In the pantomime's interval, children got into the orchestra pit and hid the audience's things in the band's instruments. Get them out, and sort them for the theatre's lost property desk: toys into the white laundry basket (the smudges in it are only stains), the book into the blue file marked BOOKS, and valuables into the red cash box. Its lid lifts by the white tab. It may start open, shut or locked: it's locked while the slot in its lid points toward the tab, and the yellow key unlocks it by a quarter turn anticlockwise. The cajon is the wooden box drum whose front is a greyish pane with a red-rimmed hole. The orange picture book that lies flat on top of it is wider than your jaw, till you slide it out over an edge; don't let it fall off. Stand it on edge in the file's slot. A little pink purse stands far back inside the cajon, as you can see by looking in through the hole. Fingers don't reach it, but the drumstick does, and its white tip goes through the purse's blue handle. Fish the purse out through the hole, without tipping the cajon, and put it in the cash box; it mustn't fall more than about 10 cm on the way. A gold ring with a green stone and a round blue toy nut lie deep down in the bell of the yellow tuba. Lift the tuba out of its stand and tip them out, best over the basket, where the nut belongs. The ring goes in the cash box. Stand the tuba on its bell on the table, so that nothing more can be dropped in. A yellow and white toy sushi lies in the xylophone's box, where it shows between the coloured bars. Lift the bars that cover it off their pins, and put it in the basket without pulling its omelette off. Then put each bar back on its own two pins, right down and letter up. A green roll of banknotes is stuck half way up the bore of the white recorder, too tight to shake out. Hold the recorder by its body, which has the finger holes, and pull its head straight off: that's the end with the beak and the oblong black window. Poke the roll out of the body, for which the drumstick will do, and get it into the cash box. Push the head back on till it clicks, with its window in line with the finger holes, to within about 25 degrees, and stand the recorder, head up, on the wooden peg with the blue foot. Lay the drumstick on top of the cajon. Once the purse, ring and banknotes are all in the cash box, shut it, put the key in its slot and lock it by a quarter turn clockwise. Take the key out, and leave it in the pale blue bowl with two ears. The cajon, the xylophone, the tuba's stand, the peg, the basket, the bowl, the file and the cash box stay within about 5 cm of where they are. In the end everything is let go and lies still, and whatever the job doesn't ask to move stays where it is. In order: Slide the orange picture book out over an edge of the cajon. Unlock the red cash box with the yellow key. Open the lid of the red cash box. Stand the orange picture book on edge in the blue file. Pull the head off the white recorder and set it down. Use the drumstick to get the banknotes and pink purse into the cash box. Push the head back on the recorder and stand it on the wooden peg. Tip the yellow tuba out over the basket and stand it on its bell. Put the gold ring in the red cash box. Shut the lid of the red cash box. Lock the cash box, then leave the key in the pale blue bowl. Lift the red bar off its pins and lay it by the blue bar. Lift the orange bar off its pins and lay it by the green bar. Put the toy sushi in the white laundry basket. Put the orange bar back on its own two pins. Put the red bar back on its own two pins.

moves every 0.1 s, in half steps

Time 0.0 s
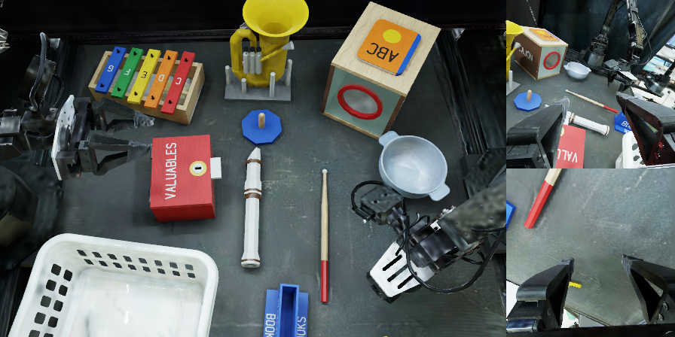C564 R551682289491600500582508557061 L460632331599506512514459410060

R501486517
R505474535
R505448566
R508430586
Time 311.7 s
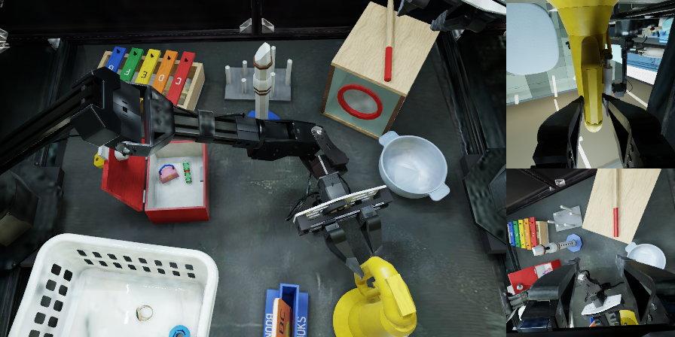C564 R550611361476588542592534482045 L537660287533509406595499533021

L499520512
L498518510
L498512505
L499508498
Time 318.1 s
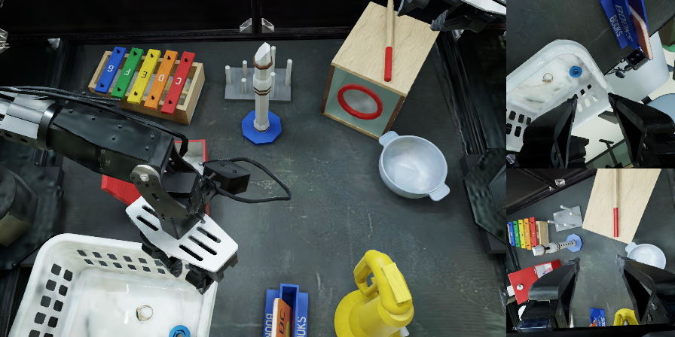C564 R550611361476588542592534482045 L474650283509595470579475443039

L431536487535532491500
L432536491535534491500
L433540493535534491500
L436542494535534491500
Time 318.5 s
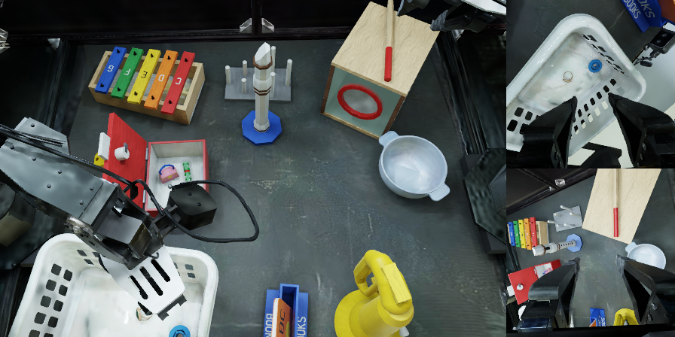C564 R550611361476588542592534482045 L461654280511599488563483424039

L438542495535534491500
L439542496535536491500
L461534502525524493500
L466532502524524494500
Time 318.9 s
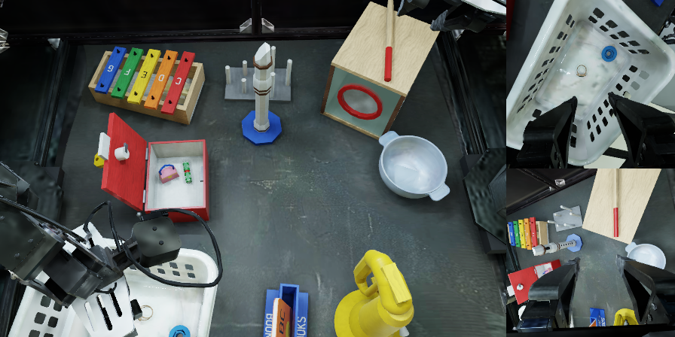C564 R550611361476588542592534482045 L452657278516599500549492413039

L469534505524522494500
L470532502524524494500
L484536503516516497500
L496538506511508500500
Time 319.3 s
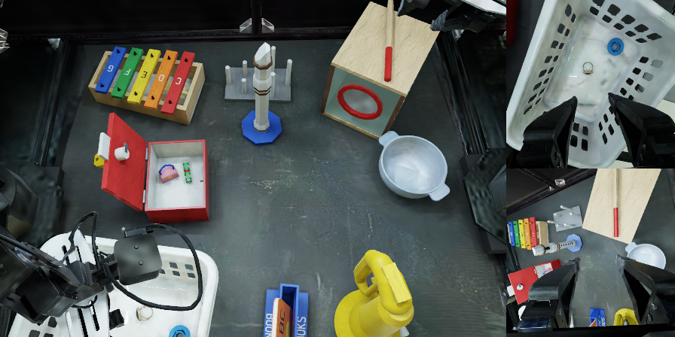C564 R550611361476588542592534482045 L447660278520598506540498408039

L503538507509504500500
L503540507509504500500
L501540508507502501500
L502540510508502503500
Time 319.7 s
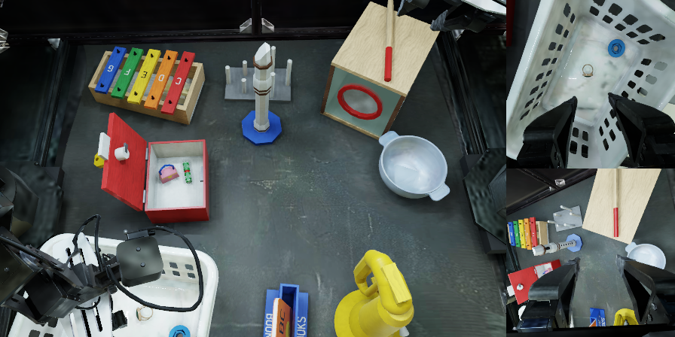C564 R550611361476588542592534482045 L448663278521598506540497408039

L501540508508502503500
L501534508508502503500
L502528510508502503500
L500526511510504502500
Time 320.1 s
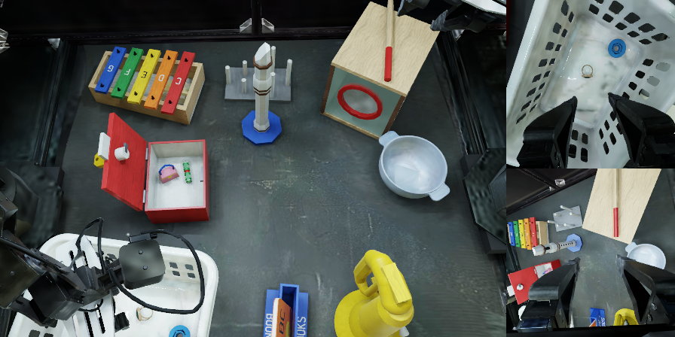C564 R550611361476588542592534482045 L448665277521598506540497408039

L500524511508502503500
L500522511508502503500
L500522511508502503500
L501516506505502502500
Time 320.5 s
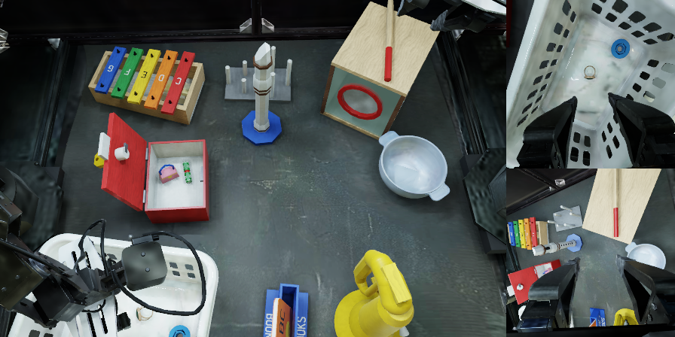C564 R550611361476588542592534482045 L448667278520598508539500408039

L500510504
L501504502
hold
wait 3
L502512499
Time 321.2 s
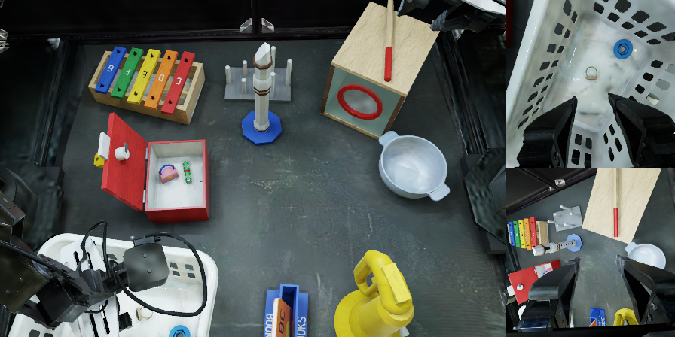C564 R550611361476588542592534482045 L448668279520598509539501408039

L503524501
L505542502
L510554502501500497500
L509558500
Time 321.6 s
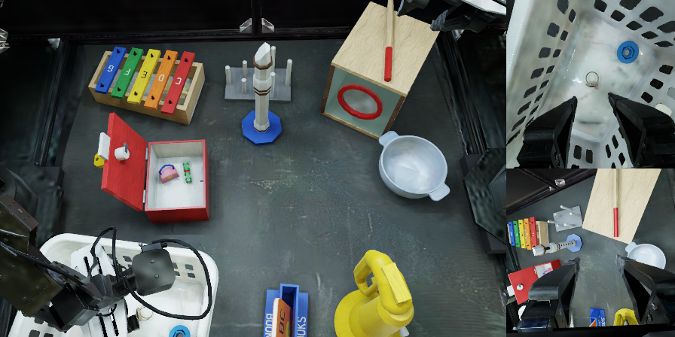C564 R550611361476588542592534482045 L449676279520598510538501408039

L507552501
L504534500
L505528502
L504526500
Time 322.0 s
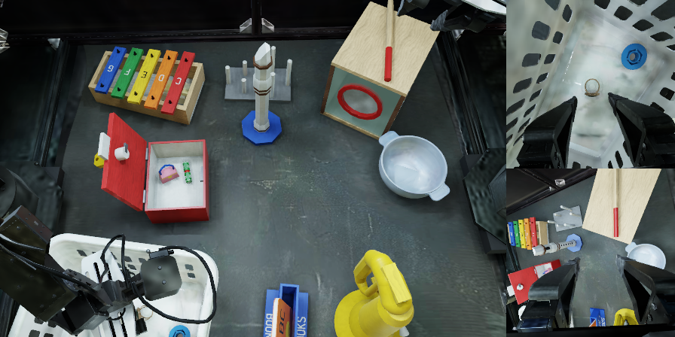C564 R550611361476588542592534482045 L450683279520597510538501408039

L504524500
L503520501
L501518502
L503516501
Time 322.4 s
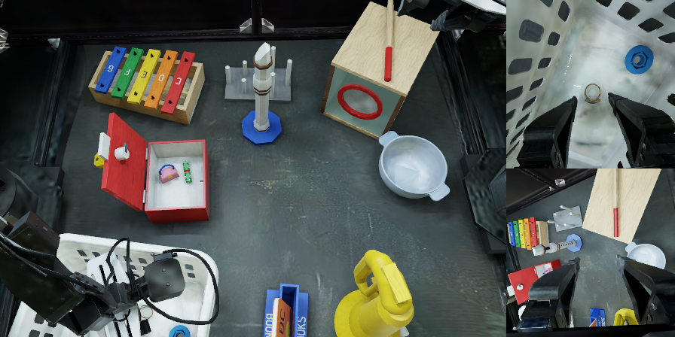C564 R550611361476588542592534482045 L451686279521597510538501407039

L502516499
L503516501
L501512502
L500506500
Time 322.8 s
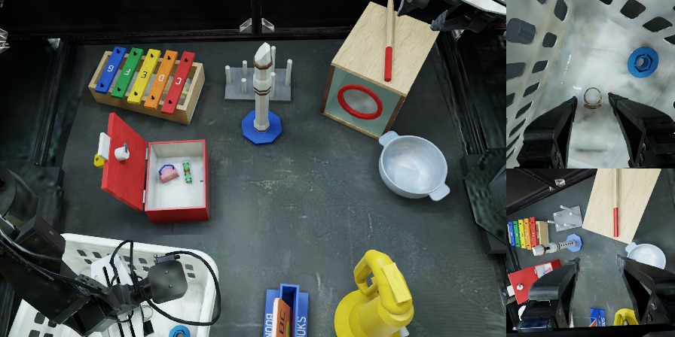C564 R550611361476588542592534482045 L451689279521597510538501407039

hold
hold
hold
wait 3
L500500500500500500460
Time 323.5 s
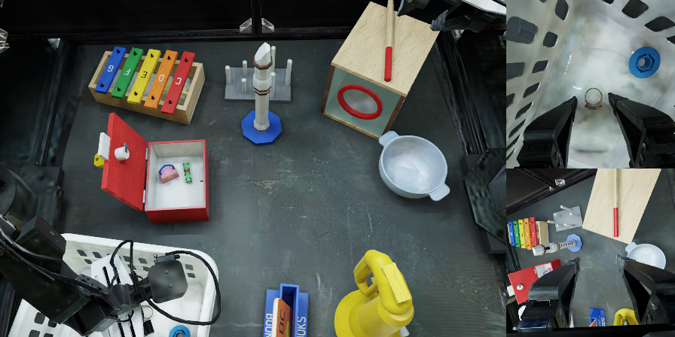C564 R550611361476588542592534482045 L451689280520597510538502408032

L500498500500500500460
L500498500500500500475
L500498500500500500478
L502498499500500500478
L502498499500500500478
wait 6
L499482498
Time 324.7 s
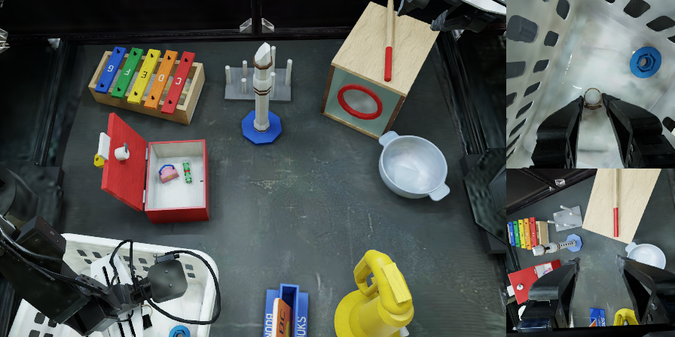C564 R550611361476588542592534482045 L451689280520597510539502408022

L498464496
L495432494
L491410491
L491398489
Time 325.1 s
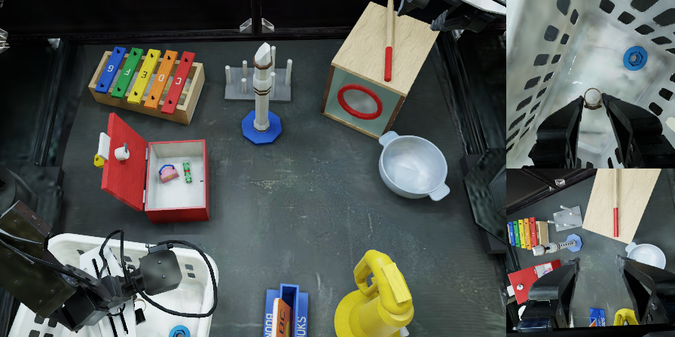C564 R550611361476588542592534482045 L450677280520597511540502408022

L488396488
L491432489
L495468489
L498492490
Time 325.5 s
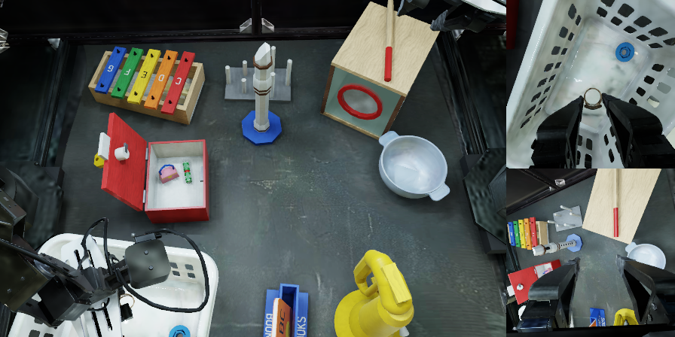C564 R550611361476588542592534482045 L448667280519598511540502409022

L500496491
L500496491
L500498491
L499498494
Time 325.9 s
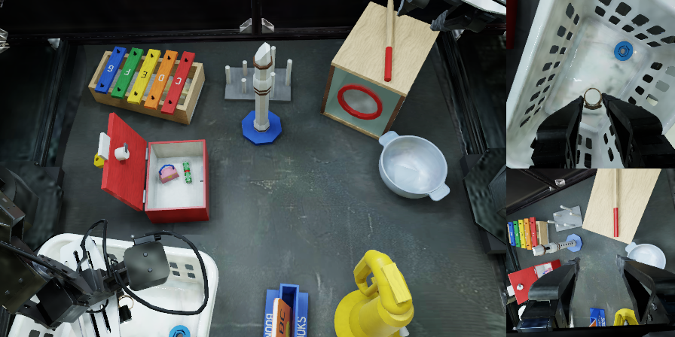C564 R550611361476588542592534482045 L448667279520598510539502408022

L500498496
hold
hold
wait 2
L509484516498498501490
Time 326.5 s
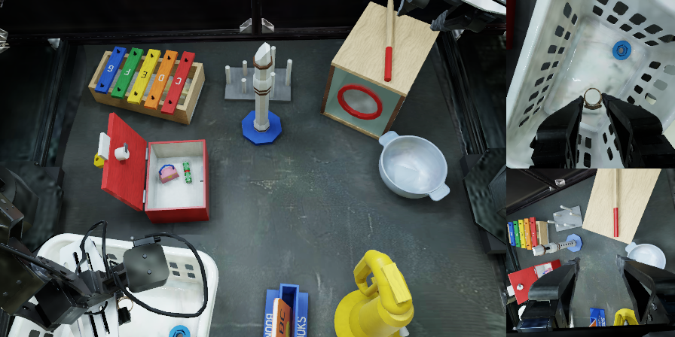C564 R550611361476588542592534482045 L448666279520597510538502408022

L516466532
L531446565496490506490
L542434593495486509490
L539454601495484509490
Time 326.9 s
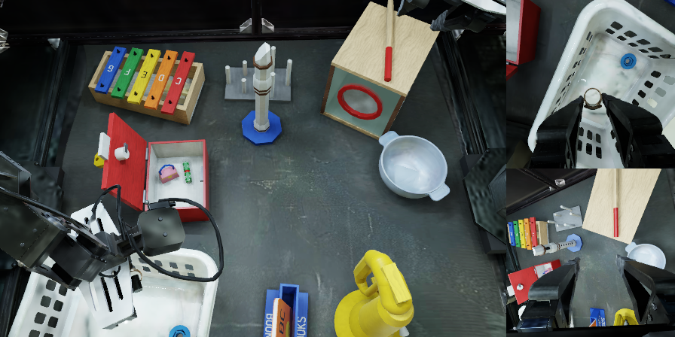C564 R550611361476588542592534482045 L453658289517598509540501408022

L533478593497484508490
L527496584497488508490
L518498560498490505490
L516512561498490505490
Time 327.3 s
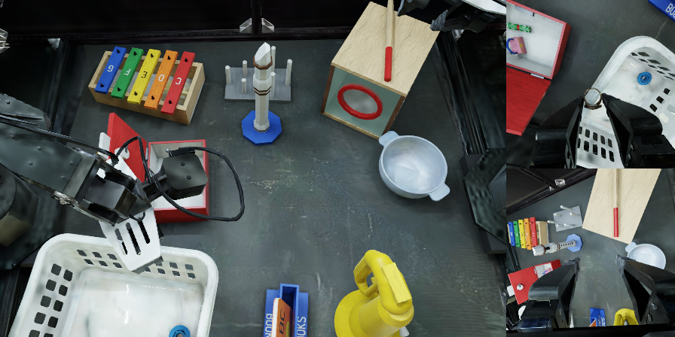C564 R550611361476588542592534482045 L458656303513599508545501411022

L518524564497492508490
L520532579498490510490
L514528562497490508490
L512534556497490508490
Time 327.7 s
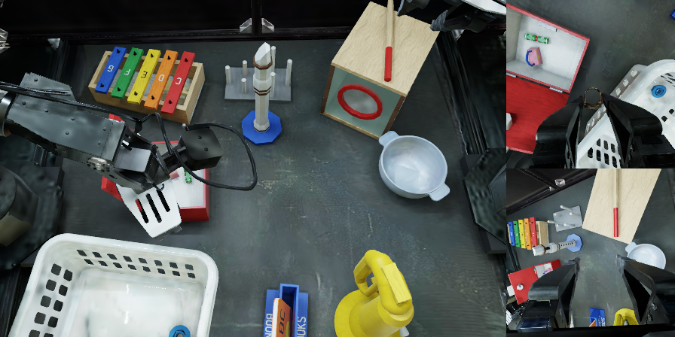C564 R550611361476588542592534482045 L461659313509599507547502412022

L511544559495490509490
L511552569495490509490
L506542557497490508490
L498548549495490509490
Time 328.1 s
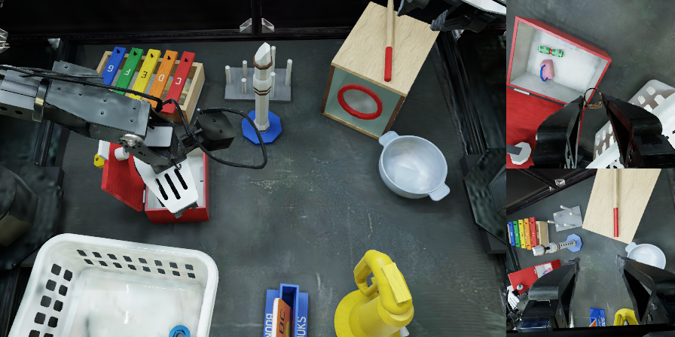C564 R550611361476588542592534482045 L463666323506600506550502414022

L491556543495492509490
L488558542495490509490
L486554537495490509490
L486542528494494507490
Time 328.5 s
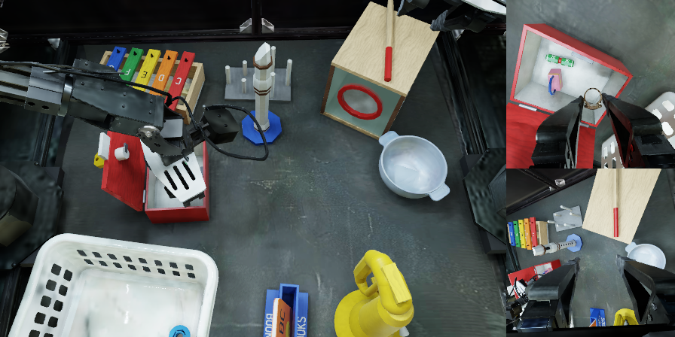C564 R550611361476588542592534482045 L463673329503600504553502415022

L488538518496494506490
L489536509498496505490
L488534503
L488530503
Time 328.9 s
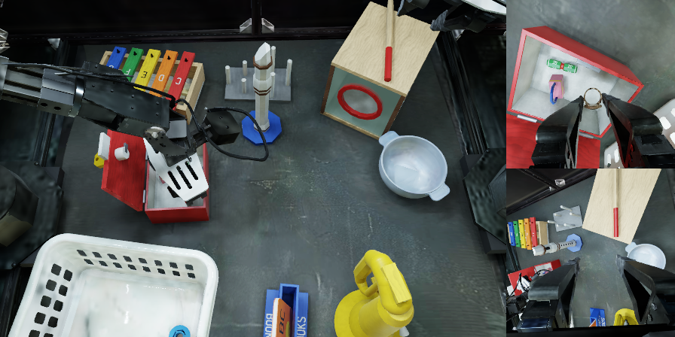C564 R550611361476588542592534482045 L463678331502600503553502415022

L488528503
L489526505
L486528504
L486524504
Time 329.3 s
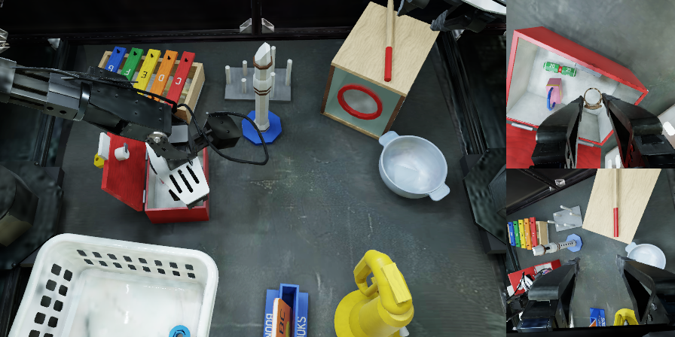C564 R550611361476588542592534482045 L464681331502600503553502415022

L487516506
L486512504
L486510504
L486510504
L486510504
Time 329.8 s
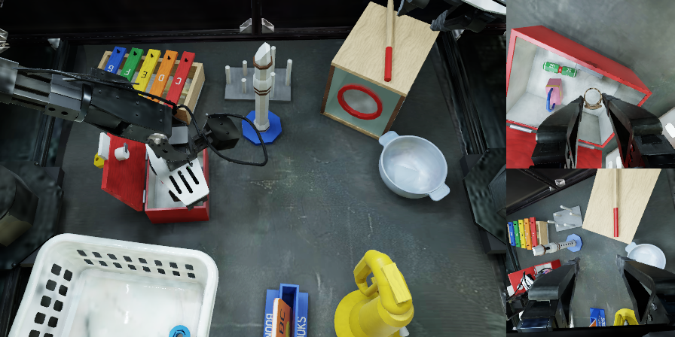C564 R550611361476588542592534482045 L463682331501600503553502415022

L490508502
L495504502
L496502502
hold
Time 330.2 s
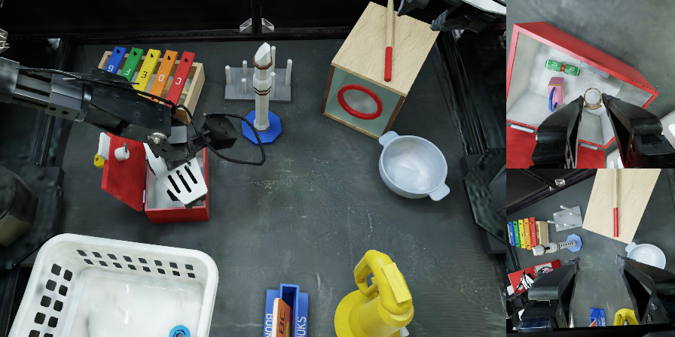C564 R550611361476588542592534482045 L462682331500600503554502416022

hold
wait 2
L501500497500500500514
L499502498500500500513
L500500500500500500511
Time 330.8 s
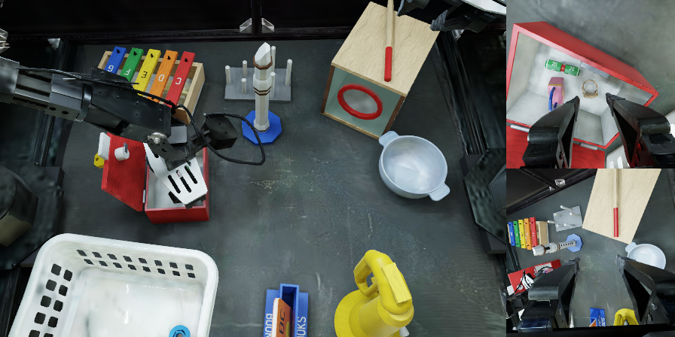C564 R550611361476588542592534482045 L462683331500600503554502416033

hold
hold
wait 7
L500480500
L499458498
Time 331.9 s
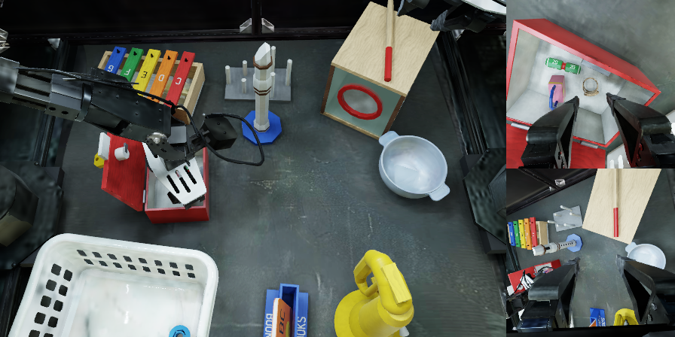C564 R550611361476588542592534482045 L461682331499600502554503416034

L504420498
L512392497499500494500
L500384500500508491507
L489386505501516488507
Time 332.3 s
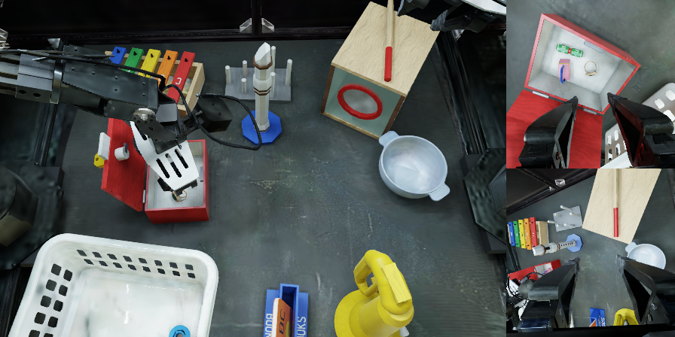C564 R550611361476588542592534482045 L459666331499600502552502415038

L468396512502526484517
L453404517502532479514
L438414519504534479513
L430422516504534480507
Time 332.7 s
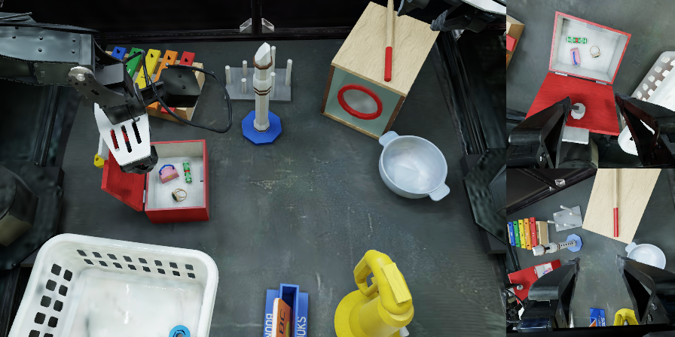C564 R550611361476588542592534482045 L452652333510599503536499407055

L427428513505534482500
L429430512505534482500
L431434507507532482500
L432438504507532482500
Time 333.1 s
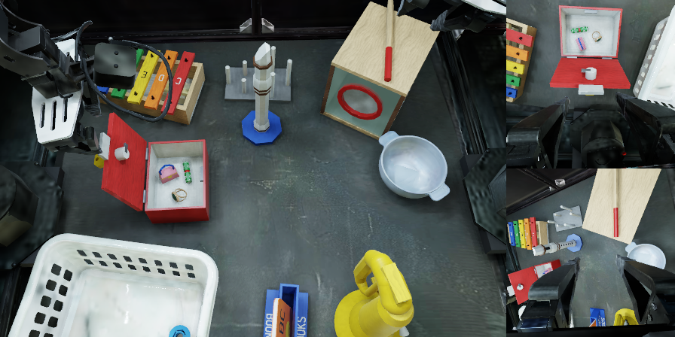C564 R550611361476588542592534482045 L438637335523597503512501401058

L461470500503520488500
L487502499500508496500
L504518498
L507520501
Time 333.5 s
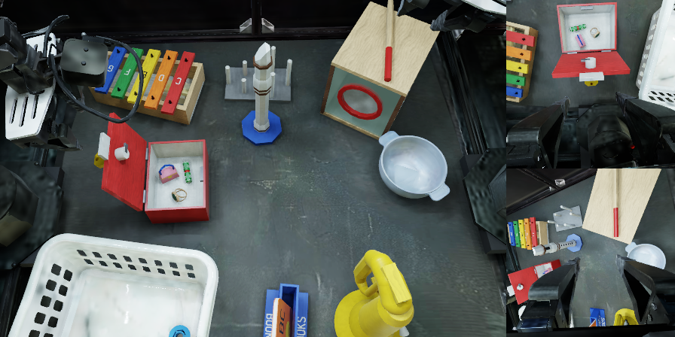C564 R550611361476588542592534482045 L434636335527596503506501400058

L510518502
L509518500
L511520500
L509516500
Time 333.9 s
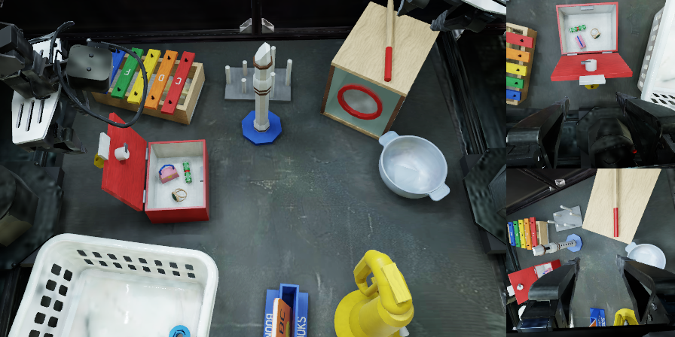C564 R550611361476588542592534482045 L435639335528596503506502400059

L506510499
L506504499
L506504499
L506504499
L506504499
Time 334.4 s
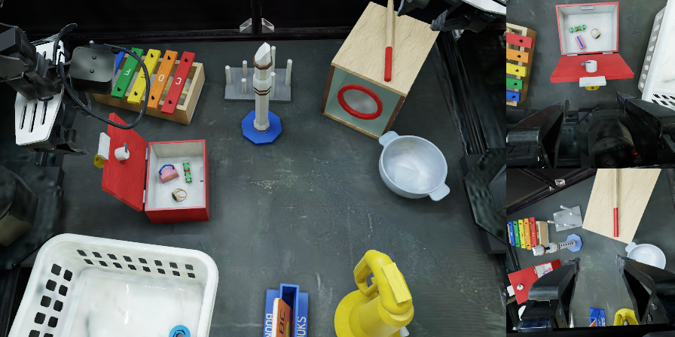C564 R550611361476588542592534482045 L435640336527596503506501400059

L504502498
hold
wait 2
L504510498
L508520499
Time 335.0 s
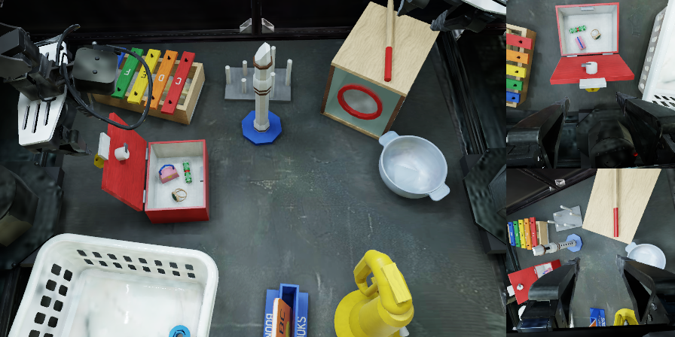C564 R550611361476588542592534482045 L436640336527596503506501400059

L508526499
L508526499
L506524499
L504522498
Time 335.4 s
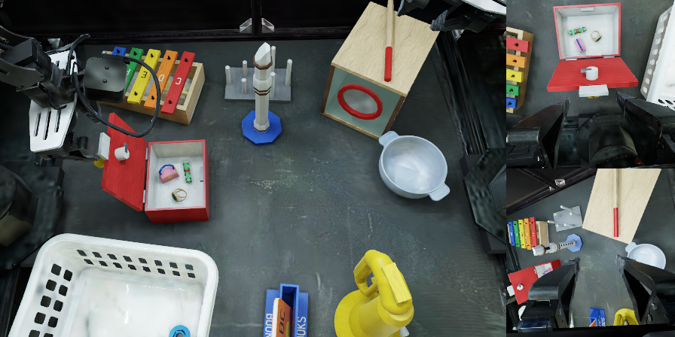C564 R550611361476588542592534482045 L438645336527596503506501400059

L502516499
L502514499
L502516499
L504518498
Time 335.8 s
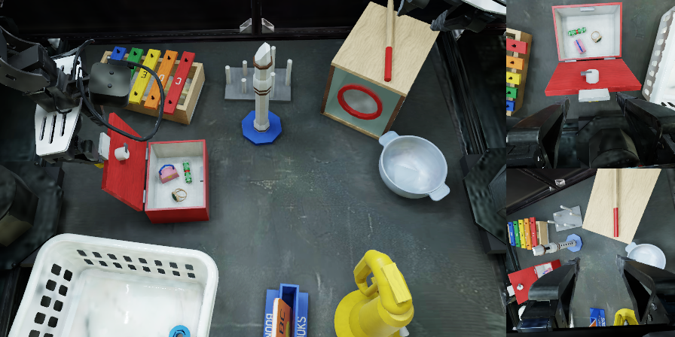C564 R550611361476588542592534482045 L438647336527596503506501400059

L502514499
L499508498
L499504498
hold
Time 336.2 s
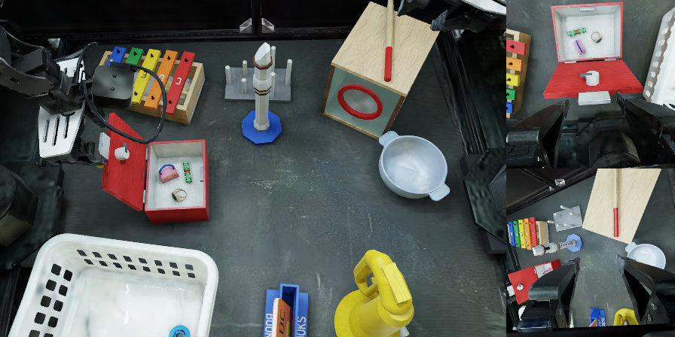C564 R550611361476588542592534482045 L439648336527596503505501400059

hold
L497500499500500500460
L497502499500500500460
L499500498500500500460
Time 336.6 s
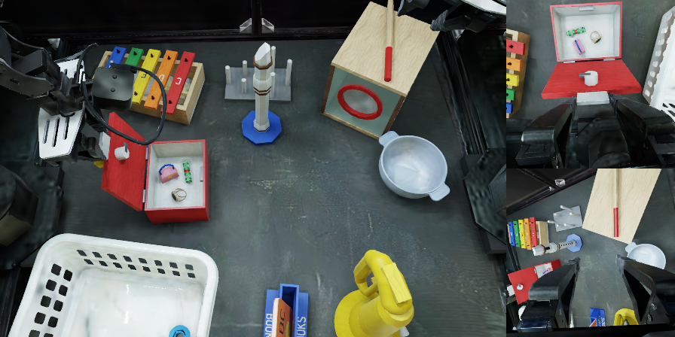C564 R550611361476588542592534482045 L439648335527596502505501400040

L498500501500498500461
L500500500500500500461
L498500501500500500461
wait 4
L512494501501500502504
L525486502
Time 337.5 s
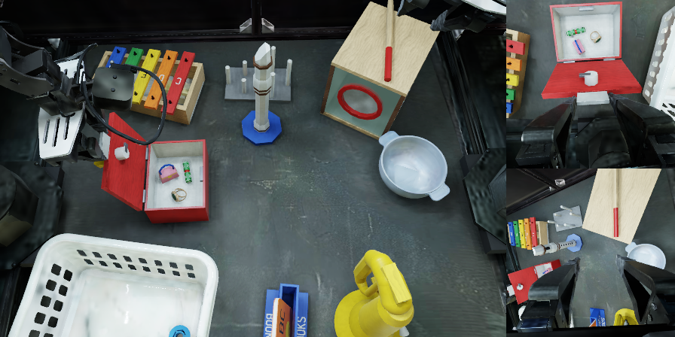C564 R550611361476588542592534482045 L439648335526596502505501400040

L545480504501500506500
L559480504501498508500
L565484504502500510500
L566486506500500511500
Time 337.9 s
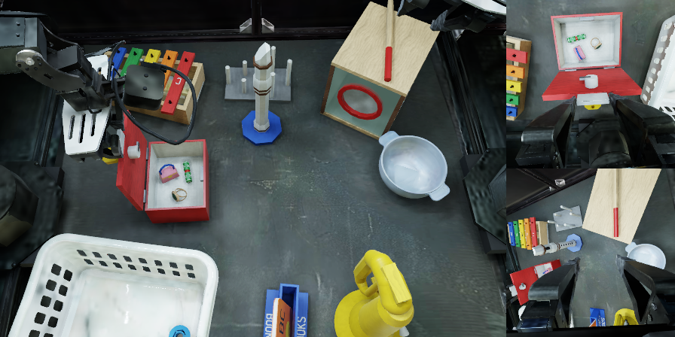C564 R550611361476588542592534482045 L447647336519598502505501400040

L566492506500500511500
L563496505500500511500
L563500505500500511500
L563504505500500511500
